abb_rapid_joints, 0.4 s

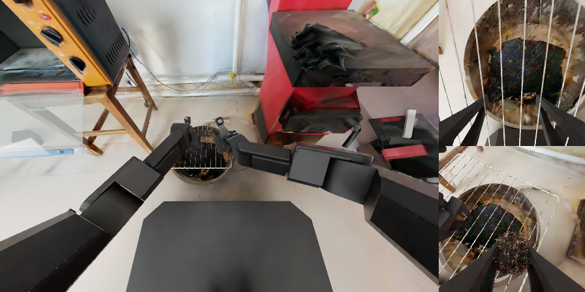R joints -39 15 83 -82 -52 -39 33, 570 22 260, 58 31 -76, 48 -88 1, 39. L joints 24 -16 -38 71 29 29 -72, 574 177 213, 20 2 -98, 0 -100 -2, 73. Torso joints 305. Base. Camera 219 26 808, 50 0 -86, 0 -100 0
T_ROB_R: MoveAbsJ [-39.2,15.0,82.5,-81.7,-52.5,-39.4,32.6], vmax, fine, tool0;
T_ROB_R: g_MoveTo 38.8;
T_ROB_L: MoveAbsJ [24.4,-15.5,-37.8,71.5,28.8,28.5,-71.8], vmax, fine, tool0;
T_ROB_L: g_MoveTo 73.4;
Set_torso [304.6];
Set_base [0.0,0.0,0.0];

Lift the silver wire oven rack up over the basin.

T_ROB_R: MoveAbsJ [-39.2,14.9,82.4,-81.7,-52.5,-39.4,32.5], vmax, fine, tool0;
T_ROB_R: g_MoveTo 34.1;
T_ROB_L: MoveAbsJ [24.2,-15.3,-37.5,72.0,28.7,28.5,-71.8], vmax, fine, tool0;
T_ROB_L: g_MoveTo 33.2;
